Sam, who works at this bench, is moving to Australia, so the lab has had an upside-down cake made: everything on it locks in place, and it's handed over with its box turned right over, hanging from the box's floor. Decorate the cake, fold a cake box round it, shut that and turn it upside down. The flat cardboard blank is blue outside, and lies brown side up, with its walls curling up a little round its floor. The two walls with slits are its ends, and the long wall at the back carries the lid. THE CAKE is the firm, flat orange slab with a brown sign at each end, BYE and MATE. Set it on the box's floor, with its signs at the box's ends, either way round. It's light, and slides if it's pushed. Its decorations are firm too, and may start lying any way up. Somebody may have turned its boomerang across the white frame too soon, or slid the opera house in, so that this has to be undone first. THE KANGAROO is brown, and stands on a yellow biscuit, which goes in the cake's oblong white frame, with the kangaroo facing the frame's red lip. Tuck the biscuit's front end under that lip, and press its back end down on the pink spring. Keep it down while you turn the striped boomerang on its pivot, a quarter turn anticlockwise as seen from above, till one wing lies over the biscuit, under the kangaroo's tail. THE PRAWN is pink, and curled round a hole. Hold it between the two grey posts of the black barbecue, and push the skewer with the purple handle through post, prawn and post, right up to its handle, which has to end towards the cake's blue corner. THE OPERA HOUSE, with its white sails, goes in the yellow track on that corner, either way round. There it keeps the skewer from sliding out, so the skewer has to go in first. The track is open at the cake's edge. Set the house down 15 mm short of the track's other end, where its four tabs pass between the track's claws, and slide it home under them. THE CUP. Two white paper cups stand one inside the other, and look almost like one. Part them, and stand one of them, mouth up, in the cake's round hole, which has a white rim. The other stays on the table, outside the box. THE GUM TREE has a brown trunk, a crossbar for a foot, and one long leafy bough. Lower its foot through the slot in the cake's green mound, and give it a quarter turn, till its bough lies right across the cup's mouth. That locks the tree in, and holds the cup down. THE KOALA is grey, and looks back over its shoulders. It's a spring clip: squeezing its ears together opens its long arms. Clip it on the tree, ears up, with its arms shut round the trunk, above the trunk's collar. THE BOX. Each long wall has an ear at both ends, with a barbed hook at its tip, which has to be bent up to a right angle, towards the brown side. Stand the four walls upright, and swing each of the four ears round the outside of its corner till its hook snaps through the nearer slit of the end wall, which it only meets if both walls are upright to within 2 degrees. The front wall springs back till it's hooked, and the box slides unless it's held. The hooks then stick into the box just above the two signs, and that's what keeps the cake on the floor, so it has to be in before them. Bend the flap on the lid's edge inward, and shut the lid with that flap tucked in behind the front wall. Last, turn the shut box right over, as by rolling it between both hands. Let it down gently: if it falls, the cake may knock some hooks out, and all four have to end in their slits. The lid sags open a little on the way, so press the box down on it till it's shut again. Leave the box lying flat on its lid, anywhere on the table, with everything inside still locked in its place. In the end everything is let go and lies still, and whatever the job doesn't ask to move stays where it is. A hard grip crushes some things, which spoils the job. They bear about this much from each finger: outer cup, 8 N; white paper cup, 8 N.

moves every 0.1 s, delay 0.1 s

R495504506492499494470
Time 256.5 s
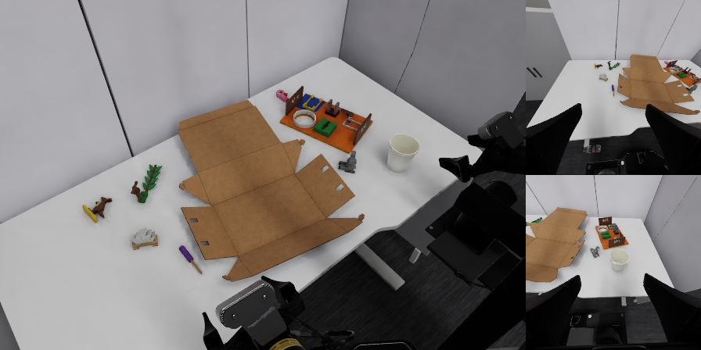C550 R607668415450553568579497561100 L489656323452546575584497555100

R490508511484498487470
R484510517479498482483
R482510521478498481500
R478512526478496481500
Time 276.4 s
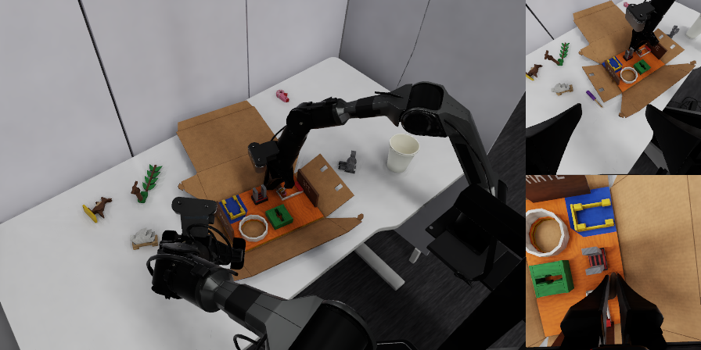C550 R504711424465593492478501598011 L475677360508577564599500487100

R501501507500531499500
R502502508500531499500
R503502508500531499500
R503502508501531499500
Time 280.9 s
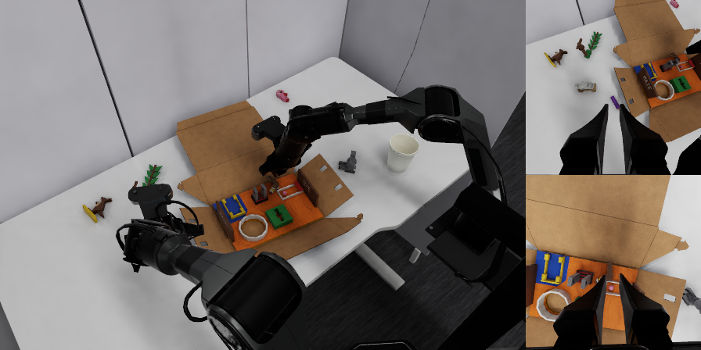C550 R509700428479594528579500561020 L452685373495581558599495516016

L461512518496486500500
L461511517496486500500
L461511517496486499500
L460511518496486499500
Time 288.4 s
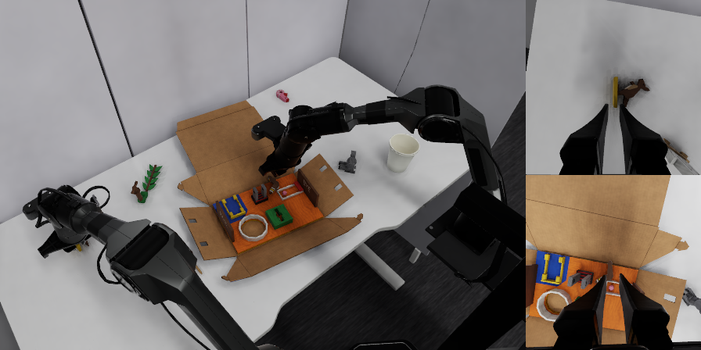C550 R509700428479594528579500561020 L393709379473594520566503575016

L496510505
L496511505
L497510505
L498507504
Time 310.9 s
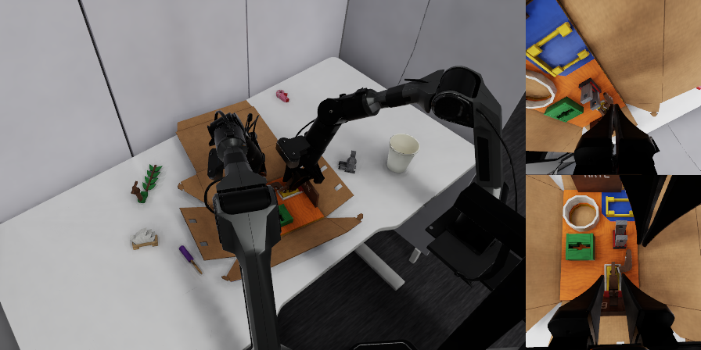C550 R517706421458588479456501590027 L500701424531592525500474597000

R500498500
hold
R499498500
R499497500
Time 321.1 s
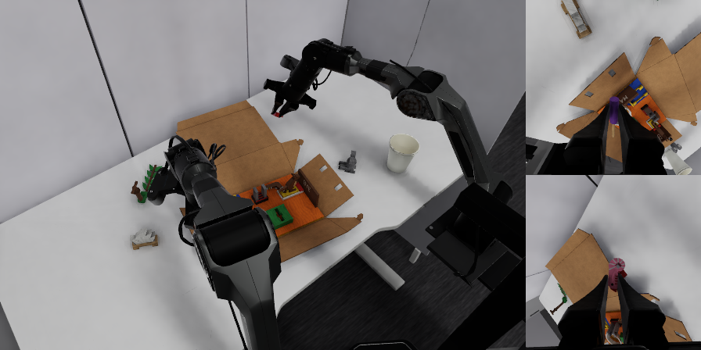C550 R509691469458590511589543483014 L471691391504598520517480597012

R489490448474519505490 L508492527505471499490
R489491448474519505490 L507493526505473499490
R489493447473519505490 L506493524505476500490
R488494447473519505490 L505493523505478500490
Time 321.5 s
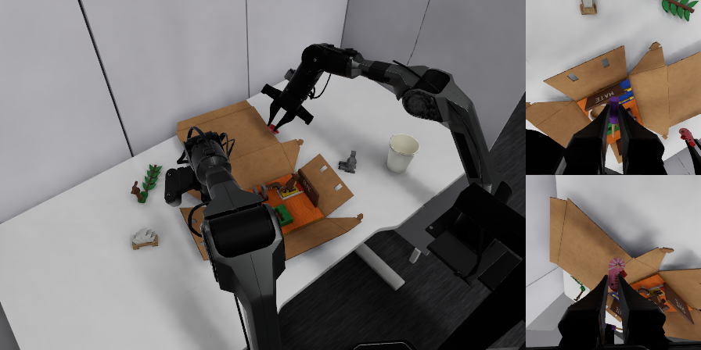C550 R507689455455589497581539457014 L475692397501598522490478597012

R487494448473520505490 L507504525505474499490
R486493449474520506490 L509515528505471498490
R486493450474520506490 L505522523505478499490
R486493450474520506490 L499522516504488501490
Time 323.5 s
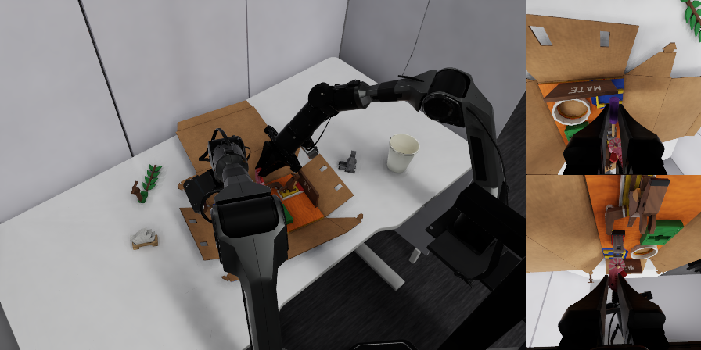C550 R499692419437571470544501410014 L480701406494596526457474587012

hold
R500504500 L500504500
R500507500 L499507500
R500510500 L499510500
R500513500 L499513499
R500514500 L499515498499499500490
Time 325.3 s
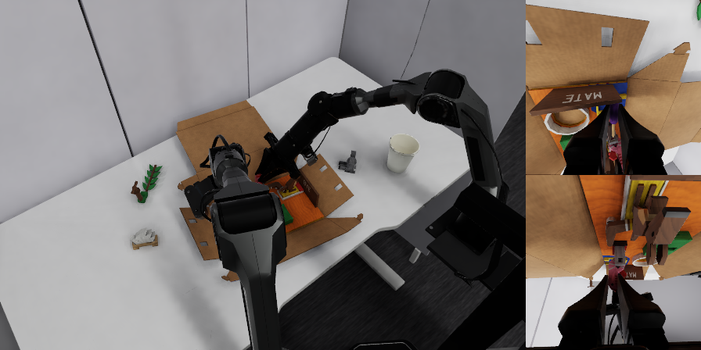C550 R499698420436571470543502410014 L479706406494596526457474586012

hold
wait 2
R500500500500499500490 L501500500
R500500499 L502500500
L505500502
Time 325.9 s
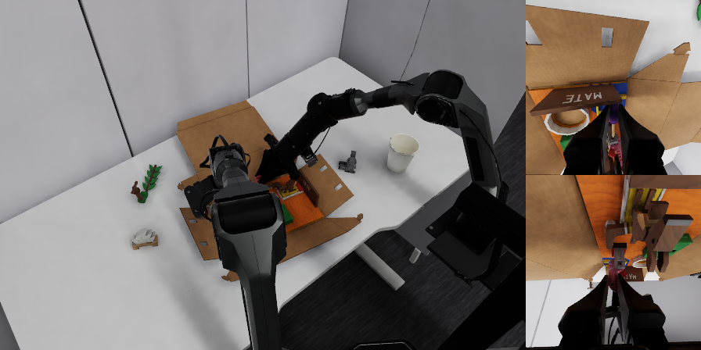C550 R499699419437571470544501410014 L479706406494596526457474586012

L507500503
L509499505
R500499498 L512499506
R500499498 L513498507
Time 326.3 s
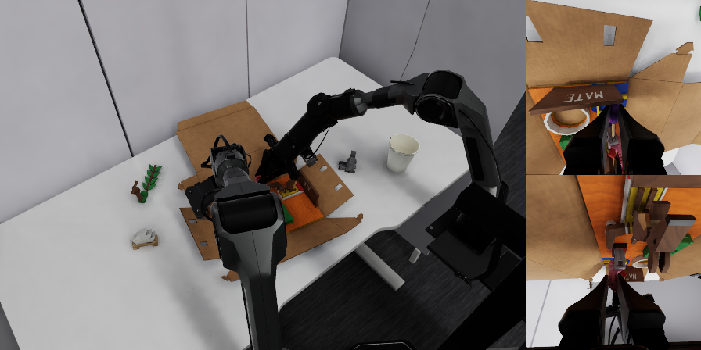C550 R499699419437571470544501410014 L481707406494596525456474586012

R500499498 L512496508
L513496509
L514497508
L514498507
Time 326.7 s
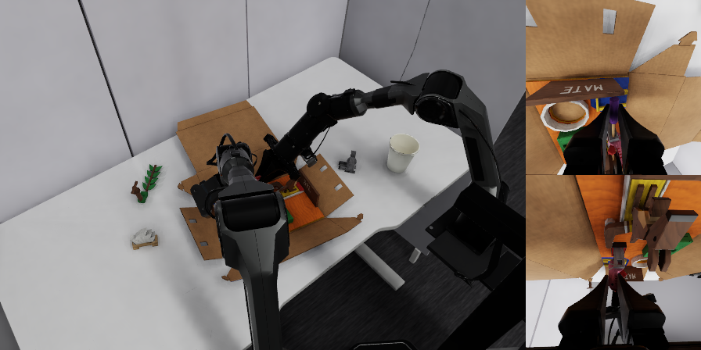C550 R499699419437571470544501410014 L483706408493596526456474586012

L513498507
R500499499 L513497507
L514497507
L511497505
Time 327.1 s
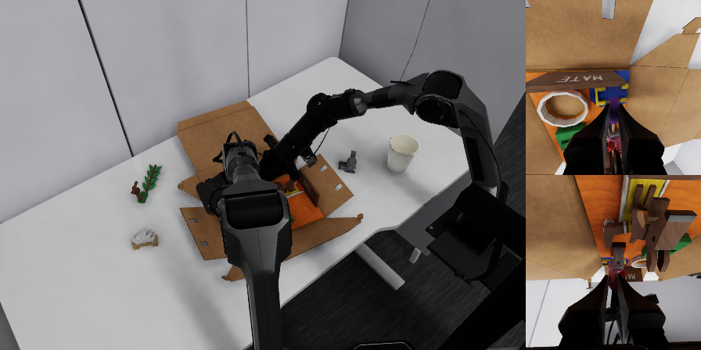C550 R499699419437572470544501410014 L486706409493596526456473586012

L510498505
L510497506
L510497506
L511497506
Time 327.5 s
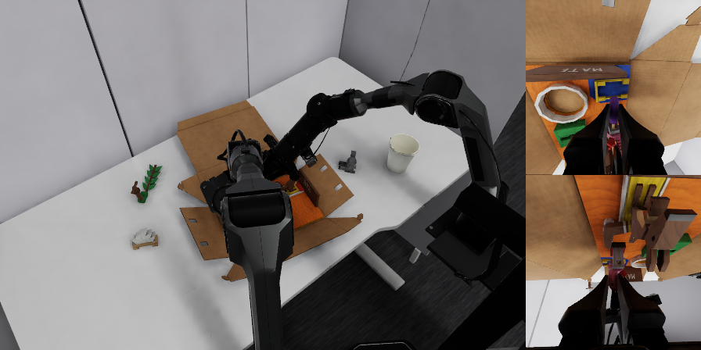C550 R499699419437572470545501410014 L488706410493596526456474586012

R499499499 L511497506
L510498505
L507497504
L505497503
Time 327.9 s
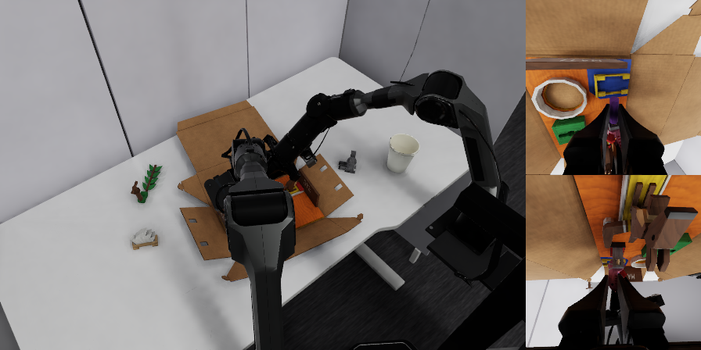C550 R499699419437572470545501411014 L489706411493596526456474586012

L505497503
L505497502
L505497503
L503498502
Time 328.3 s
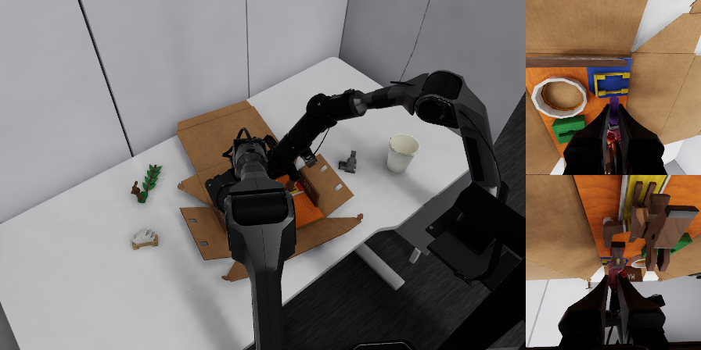C550 R499699418437572470545501411014 L490706411493596526456474586012

L503498502
L502498501
L502498501
L501498501
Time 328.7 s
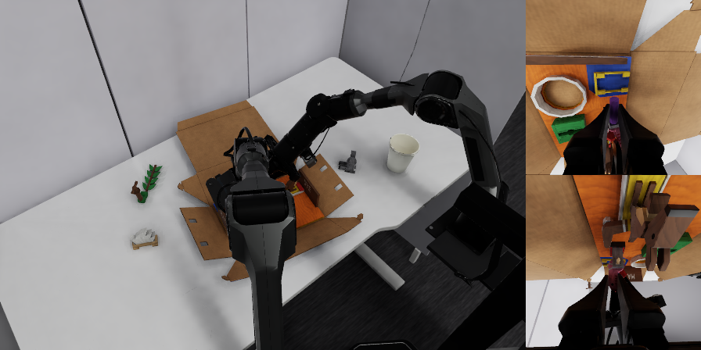C550 R499699418437572470545501410014 L490706412493596526456474586012

L501498501
L501498501
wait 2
R500500501500499500514 L500499501501500500514
R500500501500499500512 L500499501501500500512
R500500501500499500509 L500499500501500500509
hold
R501502500 L498500500
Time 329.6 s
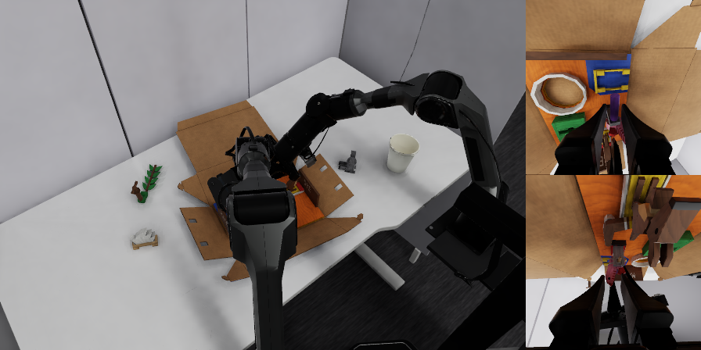C550 R498698418437571470545501411025 L491706412493596526457474586022

R501502500 L498501499
R501502500 L498502498
R501502500 L498502498
R509493504 L499490494
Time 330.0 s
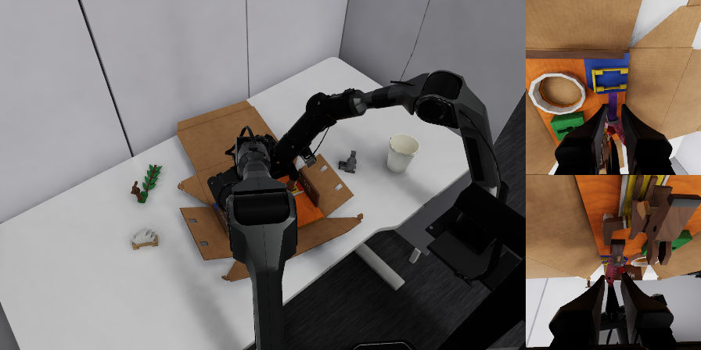C550 R498698418437571469545501411025 L491706413493596527457473586022

R517485508 L500478491
R523477512 L501469488
R526474513 L501466485
R519483509 L501477489
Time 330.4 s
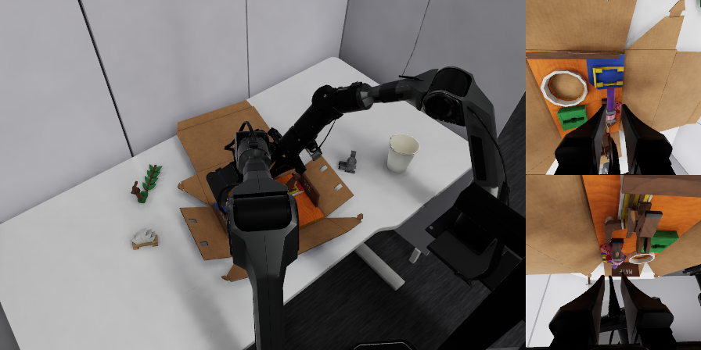C550 R502693420437571469546502411025 L491698411493596529457471585022

R511492504 L501488494
R506499501 L501496498
R504501500
R503500501
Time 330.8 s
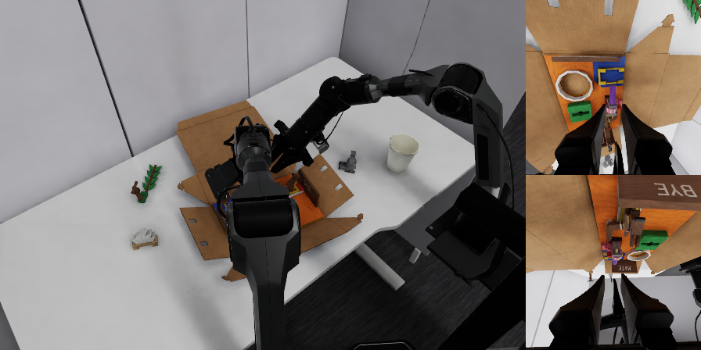C550 R506690422437571469546502411025 L491694409493596527457472586022

R503499501
R502499501
hold
hold
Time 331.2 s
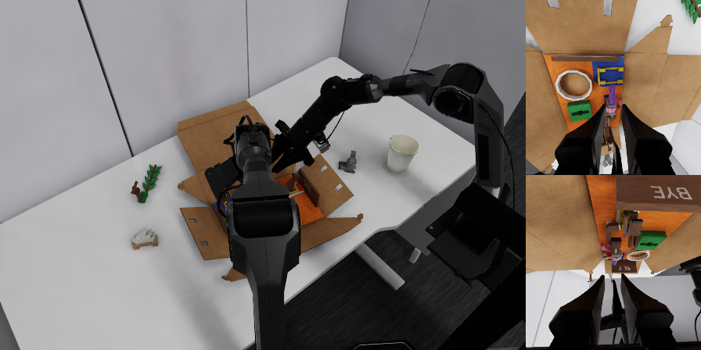C550 R506690422437571469546501411025 L491694409493596527456472586022

hold
hold
L487502495498501501520
L472504489496502502520
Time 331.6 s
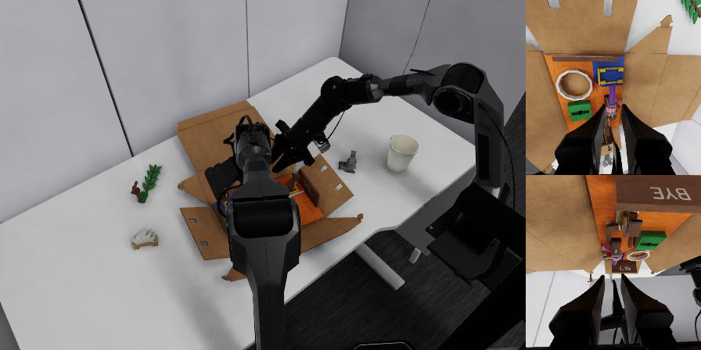C550 R506690422437571469546501411025 L491694409493596527457473586027

L461505484494504504511
L469505487495503503500
L470505486494503503500
L467506485494504504500
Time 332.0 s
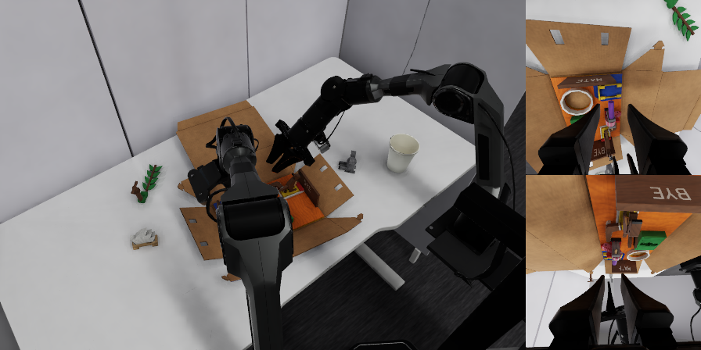C550 R506690422437571469546501411025 L481694405491597523459475588042

L460507483493504504500
L468506488495503503500
L467507487494504504500
L464507485493504505500
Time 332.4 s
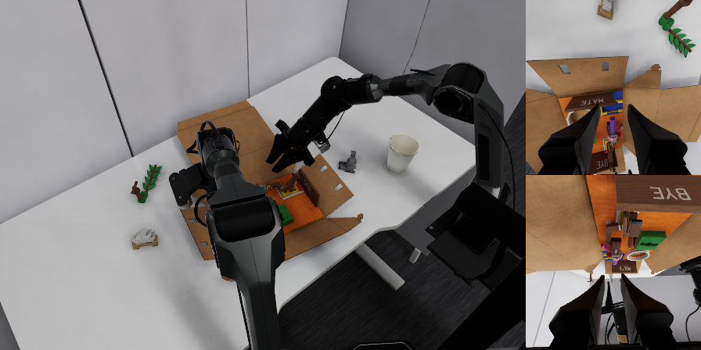C550 R506690422437571469546501411025 L471695401489598518462479590042

L458507483492505506500
L467506486494504505500
L466506486494504504500
L463506485493504505500
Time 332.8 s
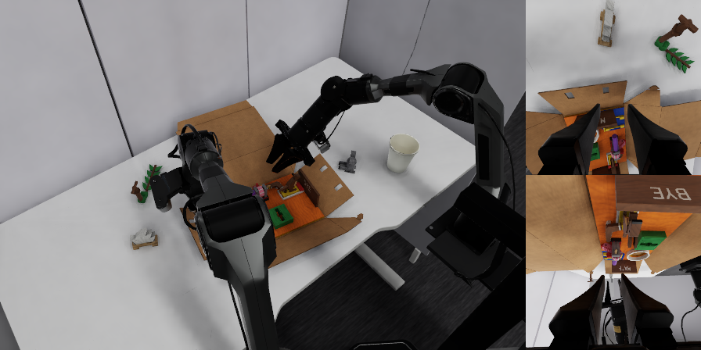C550 R506690422437571469546501411025 L461696397486598513466483592042

L457507483492505505500
L467505486494504504500
L467505485494504504500
L464506484493504505500
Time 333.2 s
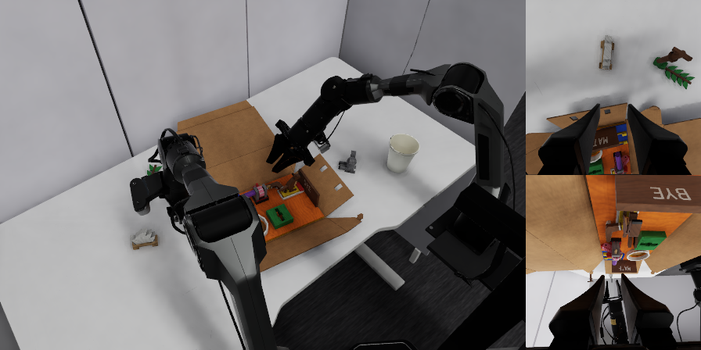C550 R506690422437571469546501411025 L450698393483598508470487595042

L460506483492505505500
L467506485493504504500
L472505487494503504500
L475504488495503503500
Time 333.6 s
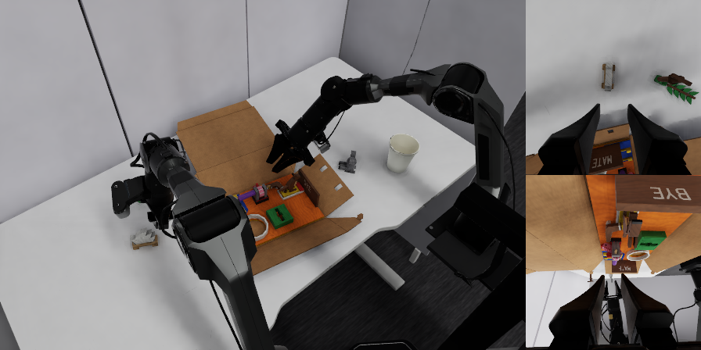C550 R506690422437571469546501411025 L441699389480598503473492596042

L477504489495503503500
L479504490496503503500
L481504491496502503500
L484503492496502502500
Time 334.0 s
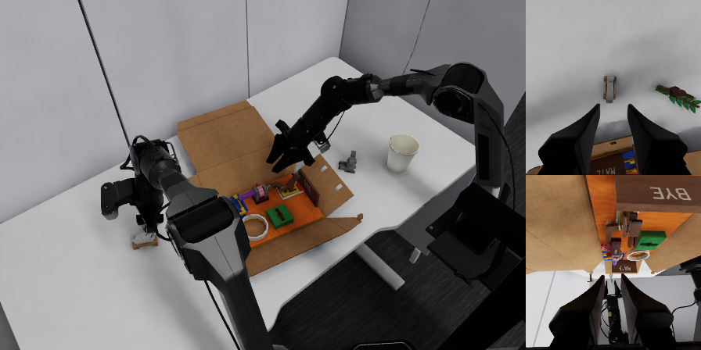C550 R506690422437571469546501411025 L435699387478598501476494597042

L486503493497501502500
L487503493497501502500
L487503493497501502500
L487503493497502502500
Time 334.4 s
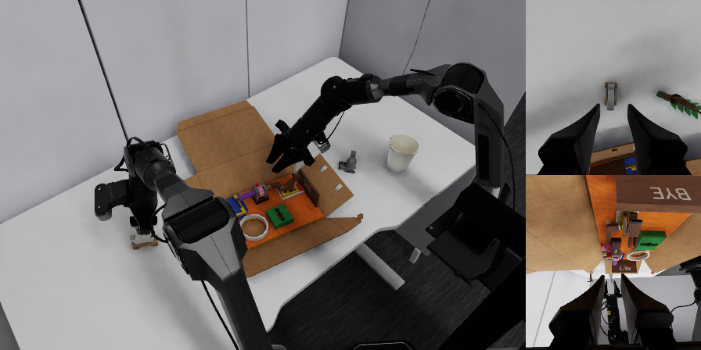C550 R506690422437571469546501411025 L432700386477597499477495597042

L489503494497502502500
L492502495497501501500
L494502496
L495502496
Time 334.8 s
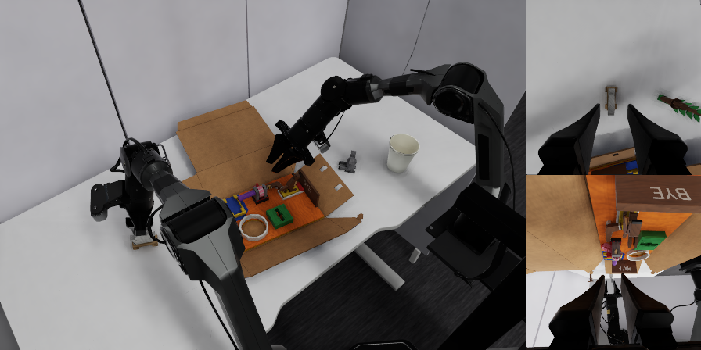C550 R506690422437571469546501411025 L430700385477597498478496597042

L495503496
L496503496
L496502496
L498501498
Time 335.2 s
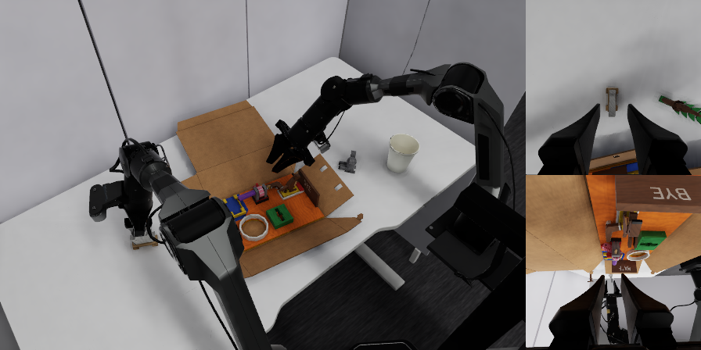C550 R506690422437571469546501411025 L429700385477597497478498597042

hold
hold
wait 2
L497510499
L494518498
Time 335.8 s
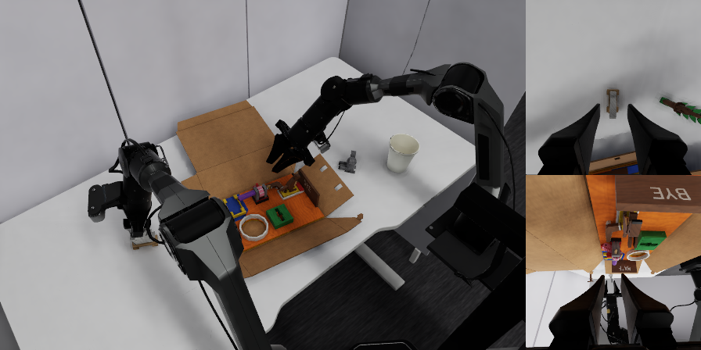C550 R506690422437571469546501411025 L429700384476597496478498598042

L494519497
L495519498500501499500
L496516499
L496515500
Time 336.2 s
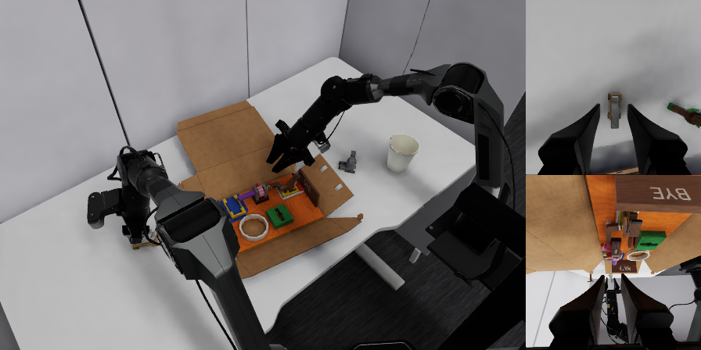C550 R506690422437571469546501411025 L427706383477597495478499598042

L498512500
L498510500
L499509501
L498510500
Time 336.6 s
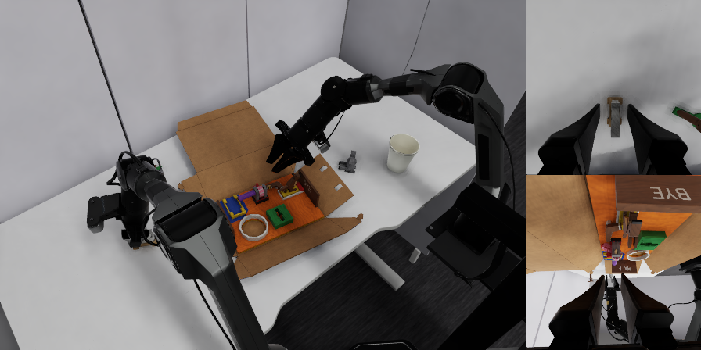C550 R506690422437571469546501411025 L426709383477597495479500598042

L498511500
L498510500
L499507500
L500504500
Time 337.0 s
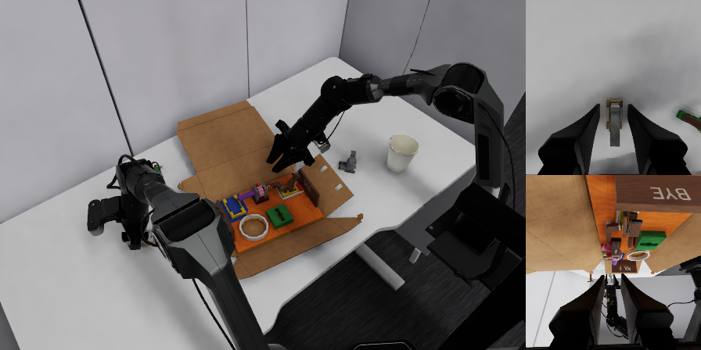C550 R506690422437571469546501411025 L426712383477597496479499598042

L500503500
L500502500
L500502500
L500502499
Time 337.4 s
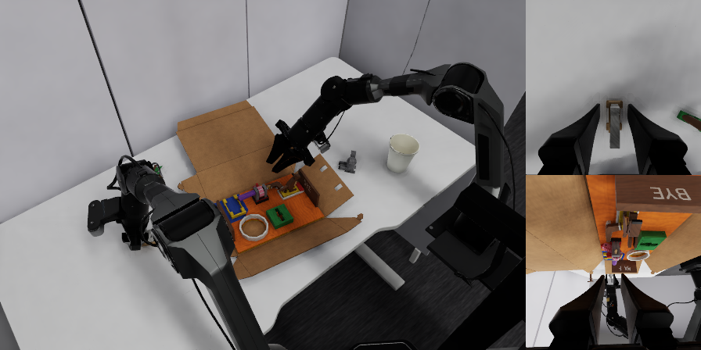C550 R506690422437571469546501411025 L426712383477597496479499598042

hold
hold
L500500501500500500460
L500499501500500500460
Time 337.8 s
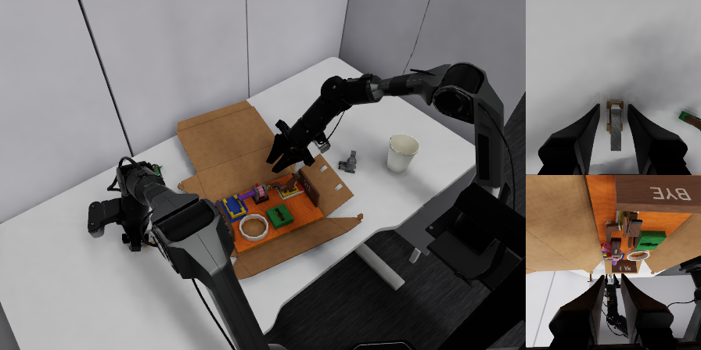C550 R506690422437571469546501411025 L426713383477597496479499598035

L500499500500500500473
L500499501500500500488
L500499501500500500488
L500499500500500500488
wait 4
R507499500507493501500 L503485503500502501490
R514497500514486502500 L506470505500505501490
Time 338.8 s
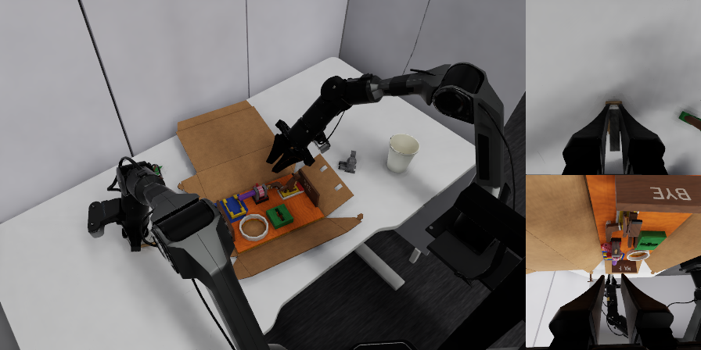C550 R506690422437571469546501411025 L426713383477597496479499598013

R519496500520480503500 L515462513501512502490
R521497501522477503500 L526460522502519502490
R522497500522476503500 L537463530503526503490
R522497501523476503500 L544466534503530502490
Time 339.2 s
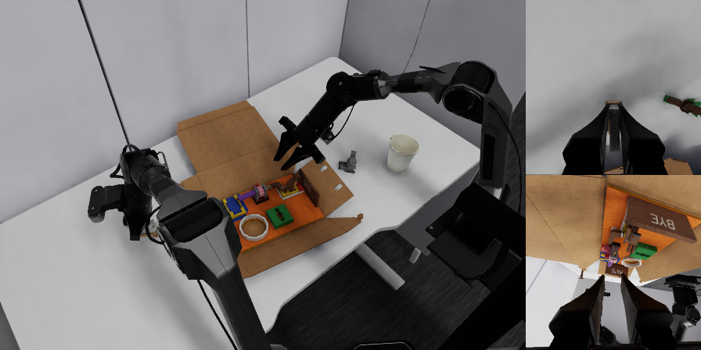C550 R512688422441575471562520424025 L429703386475597500492498600013

R522497500523476503500 L548468535502532502490
R522497501523476503500 L550470534502533502490
R522498501523476503500 L550470534502533502490
R522498501523476503500 L549468535503533502490
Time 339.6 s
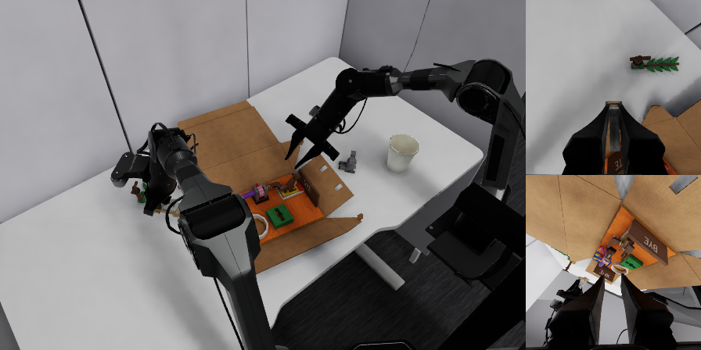C550 R519686422446580476579540453025 L444692399473596512532497595013

R521497501523476504500 L546471534502532502490
R520496502523476504500 L545475533502531501490
R520496503523476504500 L545486533501530501490
R520496504523476504500 L546497533500531500490
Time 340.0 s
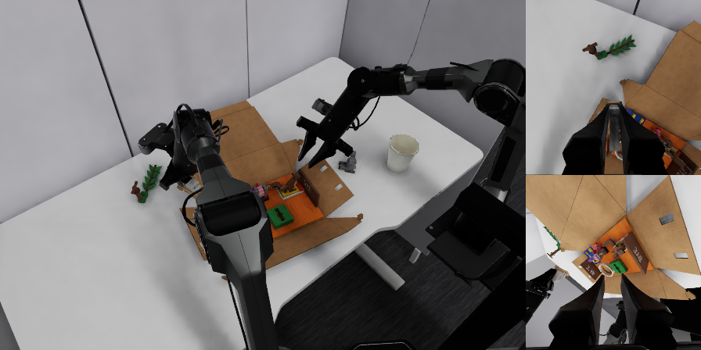C550 R527684421448583480586550486025 L457684409477595522562497578013

R519496505524477504500 L546518532497530499490
R519496505524477504500 L545535531494529498490
R518496505525477504500 L539543526494525498490
R518496504525476505500 L534544523494521498490
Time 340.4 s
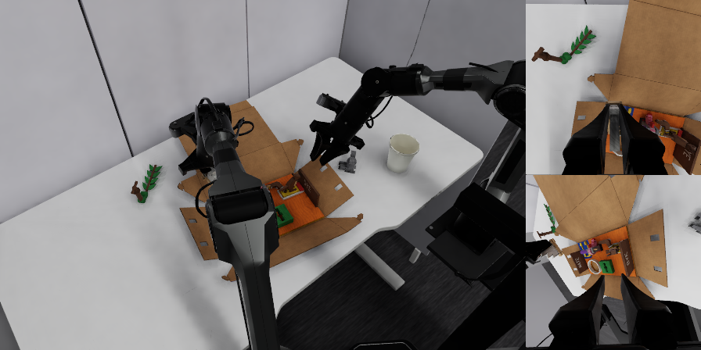C550 R534682422449585487583552520025 L470694418485596522583501555013

R517496504524476505500 L524535514498513498490
R517495504524476505500 L516527508501507498490
R517495505524477504500 L513518498502503499490
R518495505525477504500 L513516490
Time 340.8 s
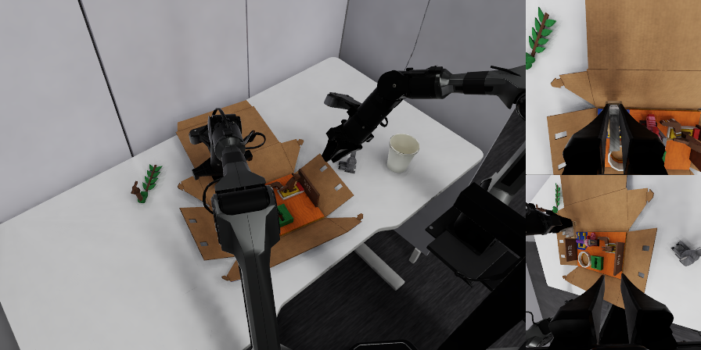C550 R540681422448585493572549549025 L474704420488597520589502545013

R518495505525477505500 L512509492
R517494505525476505500 L509501498
R517494506524476505500 L506496503503500499490
R517494506524476504500 L505495503
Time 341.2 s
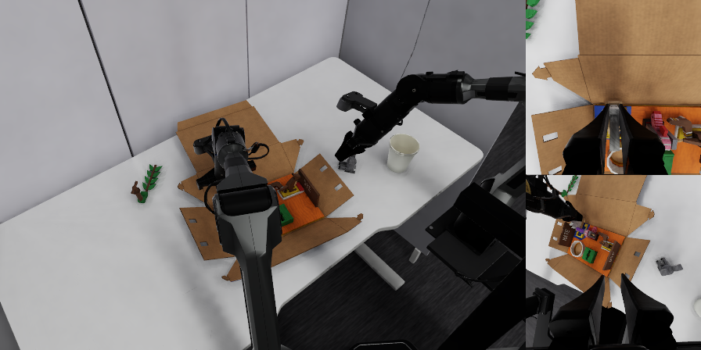C550 R546679422445583500554536576025 L476708417489598519590501545013

R517494505524477504500 L505496502
R516493504524477505500 L505496502
R516493504524477505500 L505497502
R516493503524477505500 L504498501
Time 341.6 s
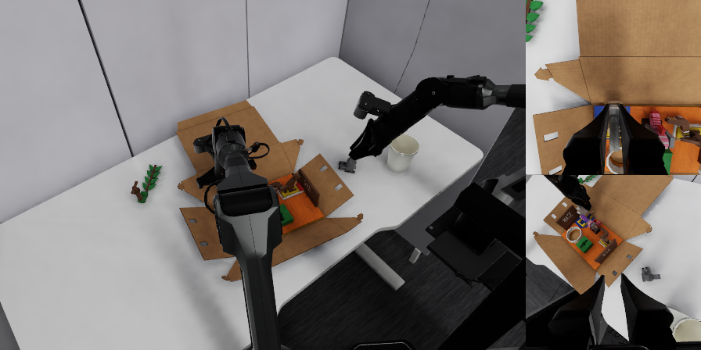C550 R553678422441580505530516594025 L477707418489597521590501544013

R509494503516485504500 L503500501
R502496503509492503500
R498497503503498503500
R498499503
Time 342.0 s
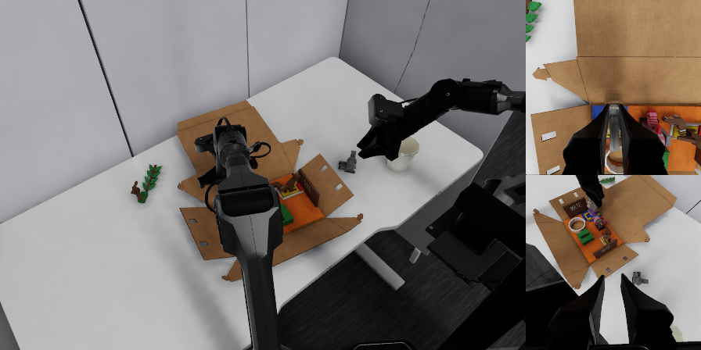C550 R557676423437578507513501599025 L478707418489597521590500544013

R498499503
R497499503
R498499503
R498499502
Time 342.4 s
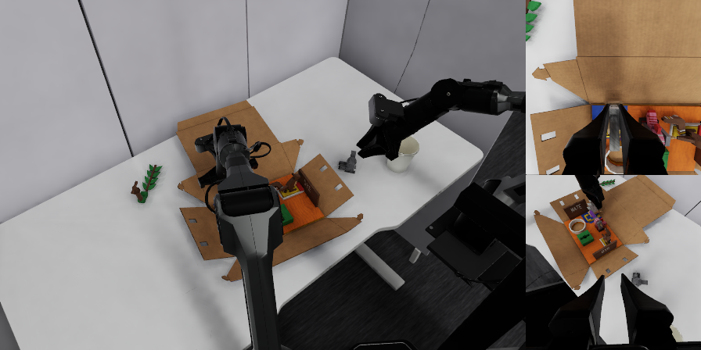C550 R557676423436577508513500599025 L478707418489597521590500544013

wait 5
L499501501
L499503501
L499505501
L499507501
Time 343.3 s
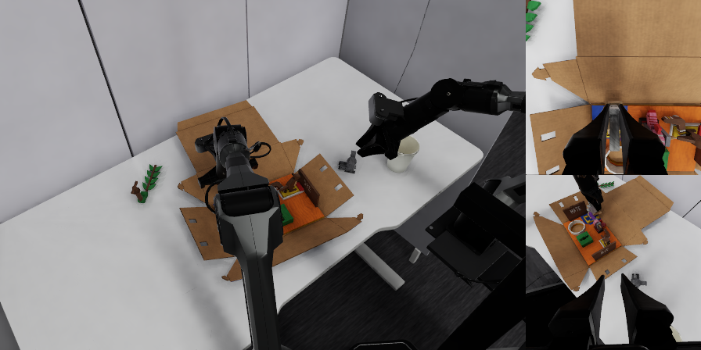C550 R556676423436576508513500599025 L478707418489597521590500544013

L499508500
L499509499
L500510498
L500509498
